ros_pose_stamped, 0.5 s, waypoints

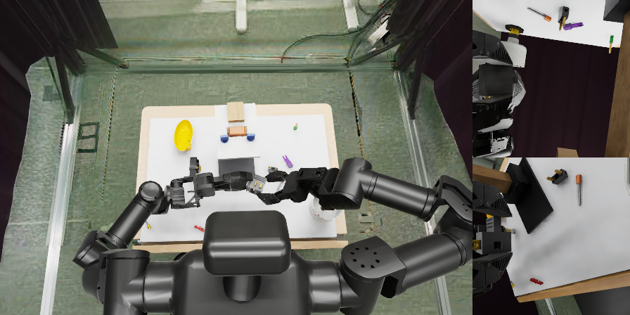R 306 -92 178, 20 62 -76, -89 43 12, 59. L 332 -44 181, 9 -100 1, 14 2 99, 49. Camera 3 16 1334, 34 -1 -94, -2 -100 1
right_pose: {position: {x: 0.3056, y: -0.0917, z: 0.1780}, orientation: {x: -0.482, y: 0.806, z: 0.227, w: 0.258}}
right_gripper: {position: 0.0586}
left_pose: {position: {x: 0.3315, y: -0.0439, z: 0.1810}, orientation: {x: 0.700, y: 0.081, z: -0.017, w: 0.709}}
left_gripper: {position: 0.0490}

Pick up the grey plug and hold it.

right_pose: {position: {x: 0.3059, y: -0.0918, z: 0.1779}, orientation: {x: -0.481, y: 0.805, z: 0.226, w: 0.265}}
right_gripper: {position: 0.0452}
left_pose: {position: {x: 0.3317, y: -0.0433, z: 0.1807}, orientation: {x: 0.703, y: 0.074, z: -0.015, w: 0.707}}
left_gripper: {position: 0.0653}
